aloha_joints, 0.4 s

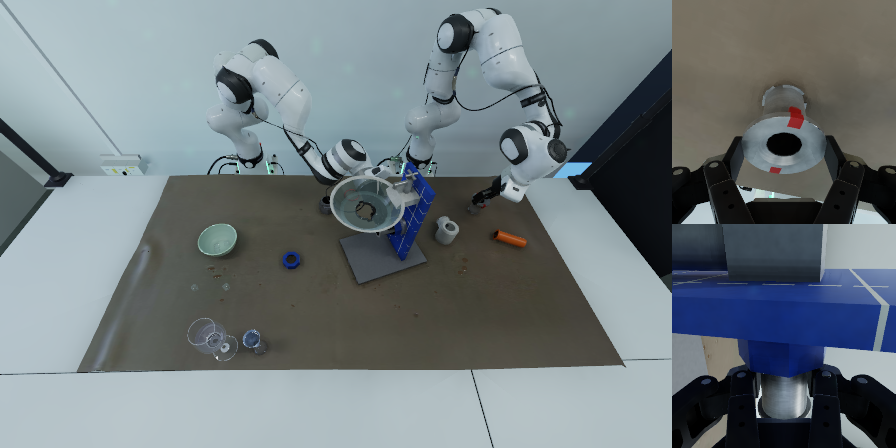R joints 25 27 30 -109 -129 130 46, 541 161 158, 92 33 -23, 22 6 97, 37. L joints 16 -9 4 -140 2 113 3, 339 579 71, -30 -10 -95, 35 -94 -1, 72. Camera 1044 -33 878, -59 3 -81, 2 100 2
[0.271, -0.163, 0.078, -2.443, 0.037, 1.973, 0.045, 0.82, 0.443, 0.463, 0.526, -1.899, -2.255, 2.276, 0.795, 0.42]

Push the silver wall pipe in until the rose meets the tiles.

[0.271, -0.163, 0.078, -2.443, 0.037, 1.973, 0.045, 0.36, 0.453, 0.483, 0.524, -1.875, -2.240, 2.264, 0.771, 0.66]
